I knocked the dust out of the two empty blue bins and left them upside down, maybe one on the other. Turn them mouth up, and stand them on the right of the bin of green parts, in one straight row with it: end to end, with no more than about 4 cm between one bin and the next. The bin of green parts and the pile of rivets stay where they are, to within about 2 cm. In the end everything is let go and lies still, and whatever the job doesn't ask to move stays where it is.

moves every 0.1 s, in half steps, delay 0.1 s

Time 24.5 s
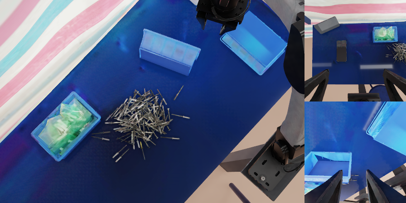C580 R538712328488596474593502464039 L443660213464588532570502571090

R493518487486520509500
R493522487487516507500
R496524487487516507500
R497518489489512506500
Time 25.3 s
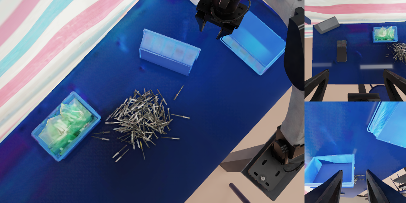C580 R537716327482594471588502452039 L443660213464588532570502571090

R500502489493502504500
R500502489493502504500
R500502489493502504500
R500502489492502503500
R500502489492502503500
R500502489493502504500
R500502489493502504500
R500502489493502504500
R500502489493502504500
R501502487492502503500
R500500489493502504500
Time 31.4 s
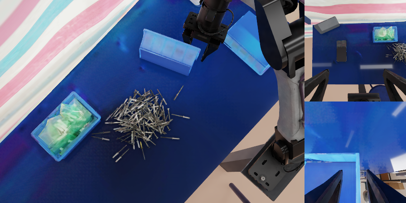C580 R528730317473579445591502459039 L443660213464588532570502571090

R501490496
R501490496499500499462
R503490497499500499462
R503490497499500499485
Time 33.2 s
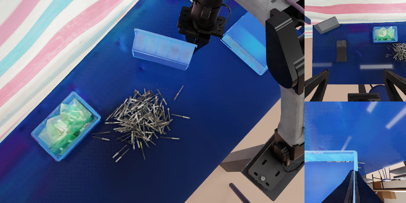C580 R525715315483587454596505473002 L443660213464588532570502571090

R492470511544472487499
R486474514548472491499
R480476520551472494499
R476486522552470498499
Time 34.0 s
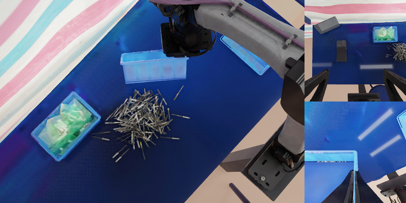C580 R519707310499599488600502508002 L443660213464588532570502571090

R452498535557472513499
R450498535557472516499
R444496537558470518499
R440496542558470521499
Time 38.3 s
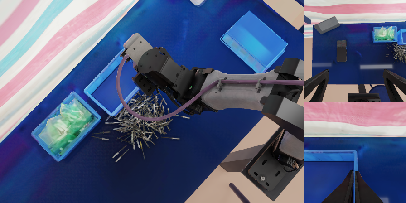C580 R491724314446568549567500574002 L443660213464588532570502571090

R485478513507502513499
R486480511507502513499
R489482511506502511499
R490484510504502510499
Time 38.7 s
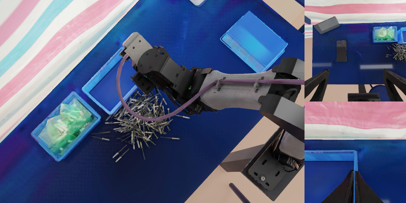C580 R490724315444566550567501574002 L443660213464588532570502571090

R492486509504502507499
R492486509504502507499
R489492511504502507499
R486496514504502507499
R486496514503502508499
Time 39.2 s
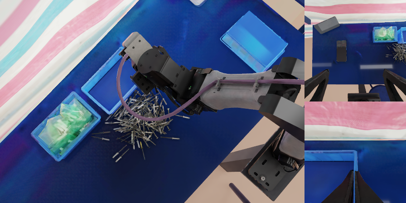C580 R489724315444566550567501574002 L443660213464588532570502571090

R483492517504502510499
R482492519506502511499
R482492516506502511499
R483494514504502510499
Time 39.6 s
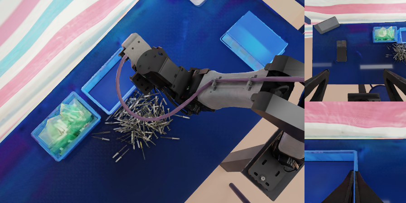C580 R489726315444566550567501574002 L443660213464588532570502571090

R486496511504502510499
R489496511504502507499
R492502511504502507499
R494506511503502506499
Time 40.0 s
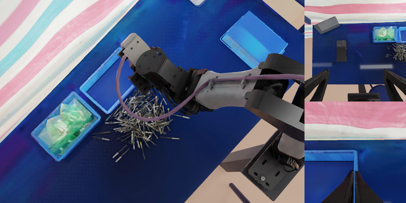C580 R488727316443565551568501574002 L443660213464588532570502571090

R496508510
R497512509
R502516507
R500500500
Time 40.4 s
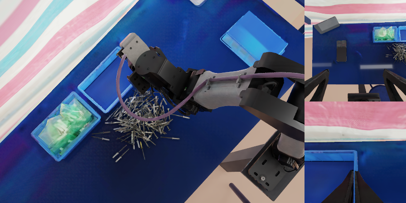C580 R486727316442563551568502574002 L443660213464588532570502571090

R500500500
hold
hold
R503500500500500500528
R503500500500500500528
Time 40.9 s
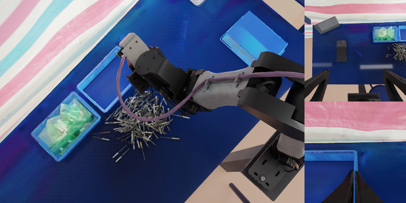C580 R486728317442563552568503574006 L443660213464588532570502571090

R501500501500500500519
hold
R500496503
R500496503
R501476501
R503456500
R511416497
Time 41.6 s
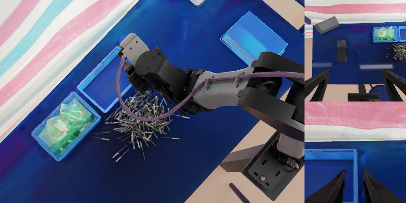C580 R487728316443564551568502574029 L443660213464588532570502571090

R513378496
R518374498501494493500
R527394501497488477500
R541438501491482461500
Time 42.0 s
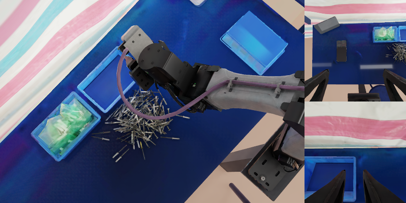C580 R488711315442563551567501574029 L443660213464588532570502571090

R555472498487478448500
R571490496482476444500
R578488492481474445500
R589482495477474449500
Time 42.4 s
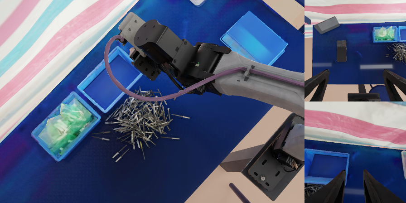C580 R494704317454577544560491580029 L443660213464588532570502571090

R599480496474476452500
R578484492478482465500
R579490491477484472500
R583494492474486475500
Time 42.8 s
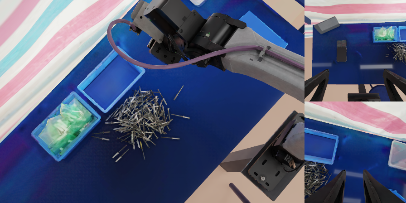C580 R507701320469589533551487585029 L443660213464588532570502571090

R586490498473488476500
R591486507473494479500
R589494503473496482500
R593504499469498483500
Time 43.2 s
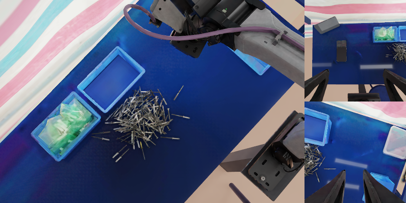C580 R520699322480595522548490587029 L443660213464588532570502571090

R566506492473496488500
R564504495474498492500
R565504499474500495500
R578504503470504496500
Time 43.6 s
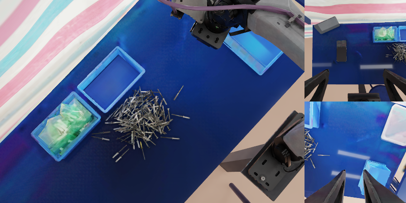C580 R532700324487599511550497587029 L443660213464588532570502571090

R562502502477504497500
R558504498476504499500
R561506498475506503500
R575508503470510505500
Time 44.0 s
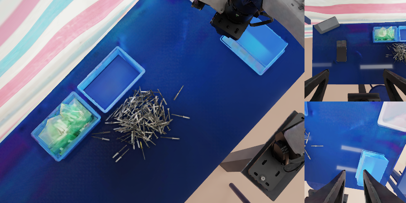C580 R544701326490600502554504584029 L443660213464588532570502571090

R559506502476508505500
R555508498475506506500
R554510497473506510500
R568516502469510512500
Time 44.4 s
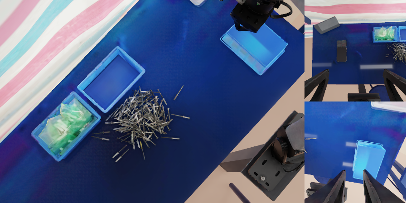C580 R554703329491599494560511579029 L443660213464588532570502571090

R555512498476510510500
R545514494476506513500
R534512491478504517500
R534516494476504519500
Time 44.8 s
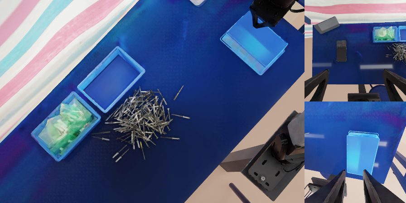C580 R565707331487598483566521572029 L443660213464588532570502571090

R537516494478506517500
R523508491480504514500
R511506489485500513500
R504506487487500513500
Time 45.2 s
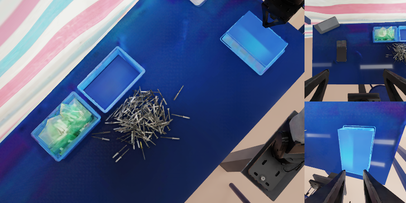C580 R572711333482595476567530568029 L443660213464588532570502571090

R503508486489502511500
R503510486489502511500
R503512486489502511500
R503516489489502511500
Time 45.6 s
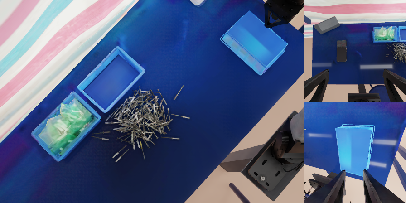C580 R573712333480595474567532567029 L443660213464588532570502571090

R503516489490504510500
R498510487490502510500
R496506487492502509500
R494504486492502509500
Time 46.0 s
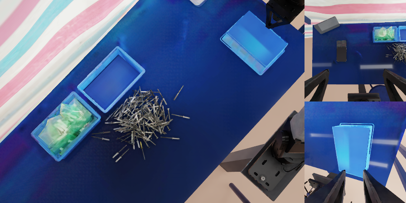C580 R574714333479594473567534566029 L443660213464588532570502571090

R494504486492502509500
R494504486492502509500
R494504486492502509500
R494504486493502507500
R496502487493502507500
R496502487492502506500
R496502487492502506500
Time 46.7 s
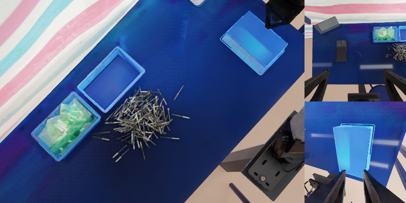C580 R574714333478594473566535566029 L443660213464588532570502571090

R497502486492502506500
R498500487494502506500
R498500487494502506500
R498500487494502506500
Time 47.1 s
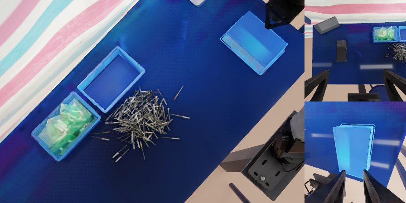C580 R574714333477593472566536566029 L443660213464588532570502571090

R496500487493500504500
R496500487493500504500
R496500487493500504500
R496500487493500504500
R496500487493500504500
R496500487493502504500
R496498487494502503500
R497498489
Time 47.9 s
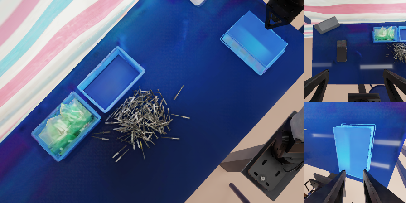C580 R574715333477593472566536566029 L443660213464588532570502571090

R498498487
R500498489
R500498489
R498498490
R498498490
R498498490
R498498490
R498498490
R498498490
R500498492
R501498493
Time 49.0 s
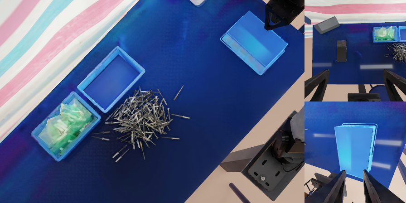C580 R574715332476593471566538565029 L443660213464588532570502571090

R501498496
hold
hold
R500506494499502501540
R497518492499502501540
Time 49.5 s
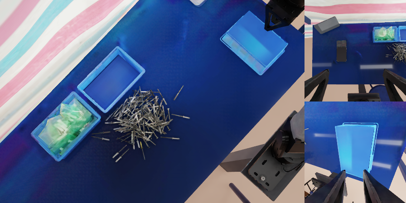C580 R574715332476592470566538565038 L443660213464588532570502571090

R496526490500502500538
R494528497503502500519
R494526506508502500510
R493524510510502498500
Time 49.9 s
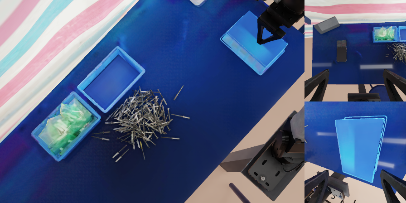C580 R573718328475591466566541563086 L443660213464588532570502571090

R489528509510502498500
R484530504510502498500
R479526502510502498500
R476520502511502500500
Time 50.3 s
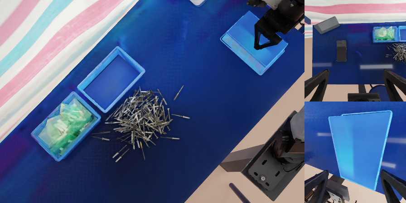C580 R573723326475591466567542562086 L443660213464588532570502571090

R480512509513500501500
R485508513514500500500
R487510519514500500500
R490516519513500498500
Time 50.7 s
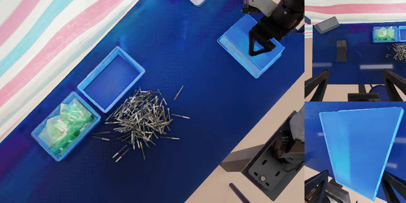C580 R571727323474590465567542561086 L443660213464588532570502571090

R493518518513500498500
R493522516511500500500
R492518514514500494500
R490514513517500491500
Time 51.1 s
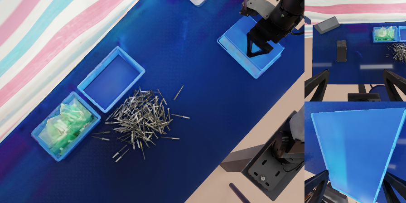C580 R570730324475591467567541562086 L443660213464588532570502571090

R489508511527500481500
R487504510534498471500
R486502509541498461500
R490498510545500457500
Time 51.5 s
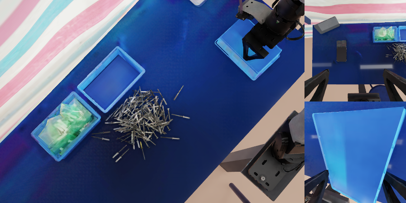C580 R568729322478594473569535564086 L443660213464588532570502571090

R492496511548502454500
R494498511548504454500
R493498510546506453500
R494500509548508454500
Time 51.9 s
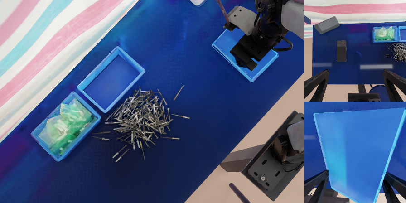C580 R564726318499600493570505571086 L443660213464588532570502571090

R494498509546508456500
R493496507546508458500
R493498507543510461500
R493498507545510463500
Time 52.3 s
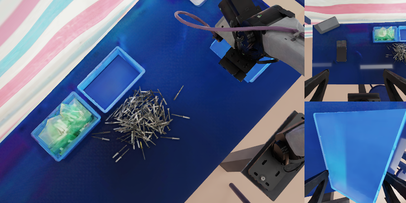C580 R561724316520597512567478571086 L443660213464588532570502571090

R494496506543510467500
R493496504543510470500
R492498506542510471500
R492498506542510471500
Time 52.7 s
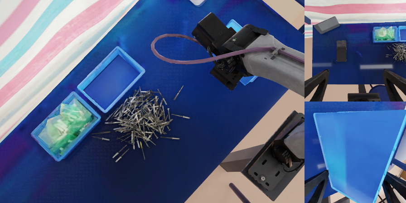C580 R558723314535589528561456566086 L443660213464588532570502571090

R494500506539508474500
R494500506539508477500
R492496503532508484500
R487494499527508490500
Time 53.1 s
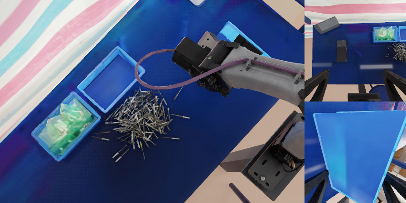C580 R556723312548578540552438559086 L443660213464588532570502571090

R486490497520508497500
R484486496514508503500
R486474500509506506500
R489464506507504507500
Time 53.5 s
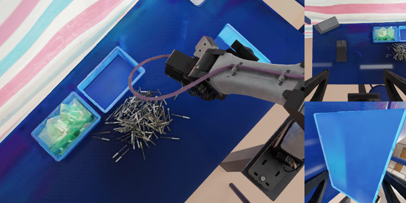C580 R555723310552574543551433554086 L443660213464588532570502571090

R489450514507502507500
R492440517507500510500
R492424517503500514500
R495414517497500517500
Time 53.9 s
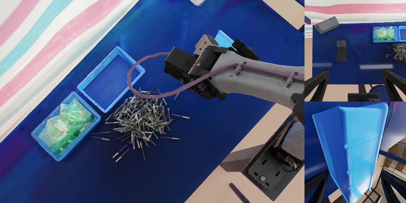C580 R555718309551576541553435555086 L443660213464588532570502571090

R500408520489498523500
R506408523482498527500
R520414528476496530500
R524420532474492533500
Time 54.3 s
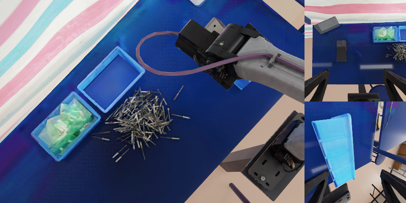C580 R556706312542585533563447557086 L443660213464588532570502571090

R513446521482490521500
R499470513490486513500
R487488504497486506500
R490490510504490504500
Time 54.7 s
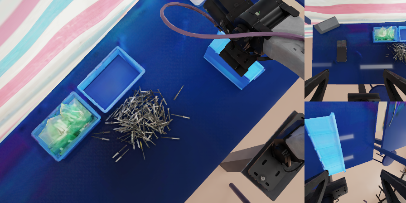C580 R560700315533592521568461562086 L443660213464588532570502571090

R500500500500500500500
R500500500500500500500
hold
R497498506
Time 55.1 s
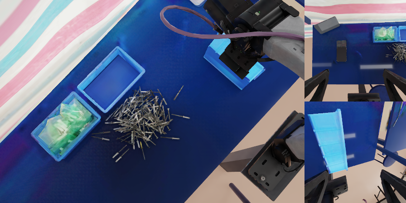C580 R560701313532593519567464565086 L443660213464588532570502571090

R497496509
R499496510506500500500
R499496513507500498500
R497496511507500498500
R499496513508500500500
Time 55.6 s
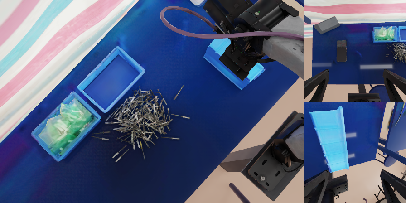C580 R560701313532593517567465566086 L443660213464588532570502571090

R499494513508500500500
R499494513508500500500
R499494513508500500500
R499494513508500500500
R499494513508500500500
R499494513508500500500
R499494513508500500500
R497494511508500500500
R497496509506500500500
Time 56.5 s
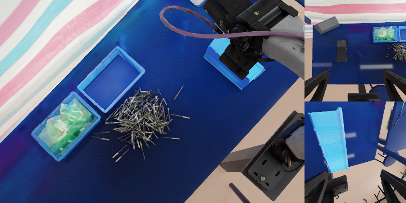C580 R560701313532593518567464565086 L443660213464588532570502571090

R499496507
R499496504
R500496503
R499496504
R499496504
R499496504
R499496504
R499496504
R497496503
R497496503
R499498501
R511496503500510503460
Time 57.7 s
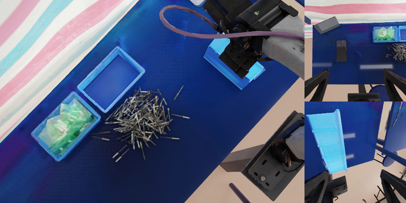C580 R560701314532593519566463565086 L443660213464588532570502571090

R524494504499518504460
R533494504494532509471
R533494501490540513491
R525496497487544516495
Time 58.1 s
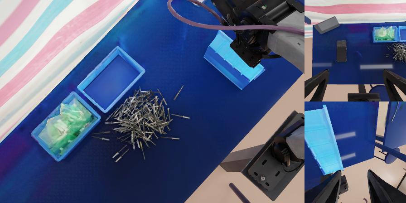C580 R564700315533593516573464558041 L443660213464588532570502571090

R521500493485546519500
R518506487482546519500
R517504486482548519500
R513504487482548519500
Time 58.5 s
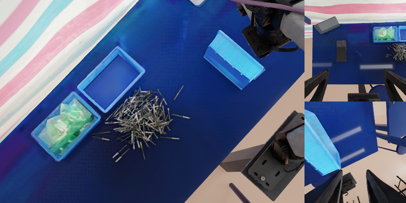C580 R570700316529596505587472540039 L443660213464588532570502571090

R511506489482548519500
R510506487483548520500
R508508486482548521500
R505508486482550521500
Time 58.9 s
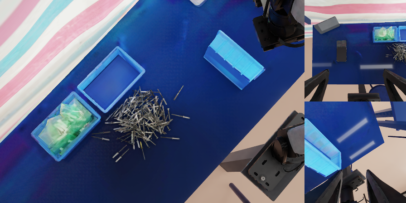C580 R573702316521598493596481519039 L443660213464588532570502571090

R504508487482550521500
R503508489482550521500
R501508487482550521500
R500510489482550521500
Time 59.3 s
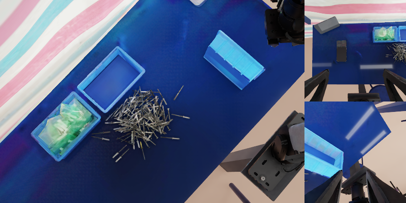C580 R576703316510598483599489496039 L443660213464588532570502571090

R498512487480548520500
R496512487480548520500
R494512489482550521500
R491512489482550521500
